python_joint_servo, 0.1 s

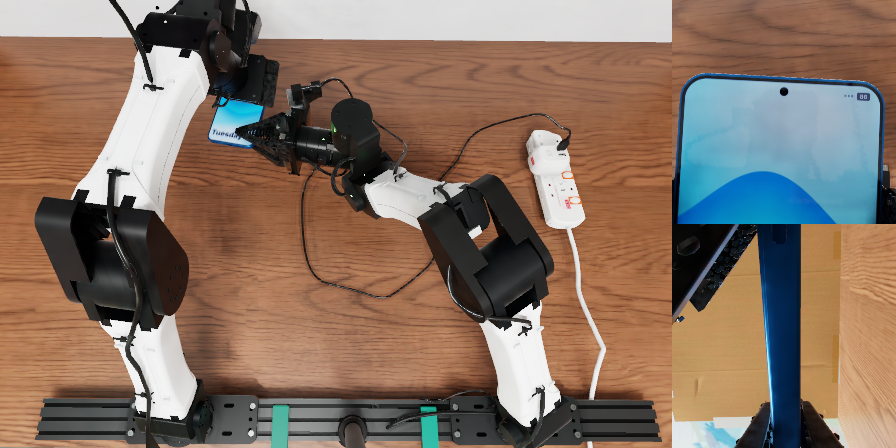R joints 33 132 81 51 -47 91, 426 173 179, 17 98 -2, -3 -1 -100, 7. L joints -7 121 114 -56 2 2, 513 177 186, 45 -9 -89, -18 -98 0, 75. Camera 68 31 781, 33 0 -95, 0 -100 0
right.servo_j([0.573, 2.312, 1.419, 0.893, -0.820, 1.592])
right.gripper.move(0.007)
left.servo_j([-0.127, 2.115, 1.997, -0.980, 0.043, 0.040])
left.gripper.move(0.075)

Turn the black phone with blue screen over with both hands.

right.servo_j([0.568, 2.277, 1.419, 0.860, -0.823, 1.600])
right.gripper.move(0.000)
left.servo_j([-0.133, 2.099, 1.998, -0.982, 0.035, 0.038])
left.gripper.move(0.034)
